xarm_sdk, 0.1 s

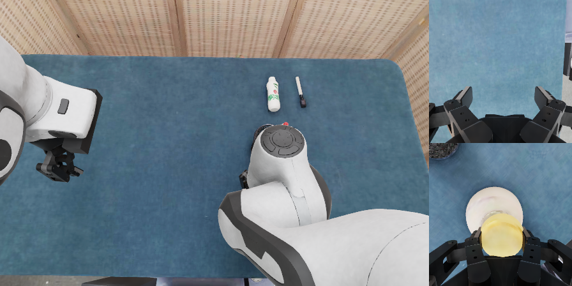R 307 -127 88, -13 -5 -99, -64 -76 12, 48. L 338 246 322, 3 -1 -100, -100 2 -3, 85. Camera 173 -14 830, 36 2 -93, 8 -100 1
right.set_servo_cartesian([306.6, -127.0, 88.4, 173.0, 3.8, -40.7])
right.set_gripper_position(477)
left.set_servo_cartesian([337.9, 245.9, 321.8, -178.0, -0.4, -91.0])
left.set_gripper_position(849)

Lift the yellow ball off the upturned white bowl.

right.set_servo_cartesian([307.3, -127.4, 95.5, 173.1, 3.8, -40.7])
right.set_gripper_position(76)
left.set_servo_cartesian([338.9, 243.8, 320.8, -177.9, -1.3, -91.0])
